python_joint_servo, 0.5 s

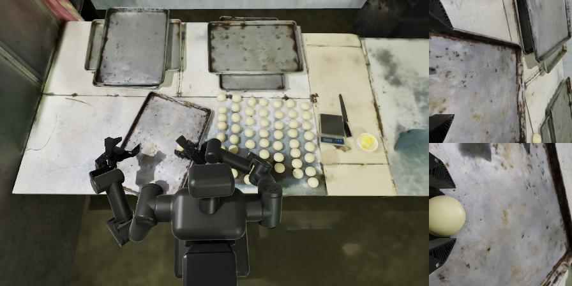R joints -36 -11 63 -106 -69 57 -46, 379 179 17, 46 50 -73, 73 -69 0, 72. L joints 20 23 44 -132 2 55 -64, 375 440 128, 76 -30 -57, -37 -93 0, 108. Camera -33 -8 1274, 33 -1 -95, 0 -100 1
right.servo_j([-0.627, -0.201, 1.106, -1.848, -1.201, 0.988, -0.809])
right.gripper.move(0.072)
left.servo_j([0.357, 0.395, 0.771, -2.307, 0.028, 0.951, -1.114])
left.gripper.move(0.108)

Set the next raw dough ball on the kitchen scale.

right.servo_j([-0.634, -0.205, 1.035, -1.935, -1.339, 1.076, -0.933])
left.gripper.move(0.102)
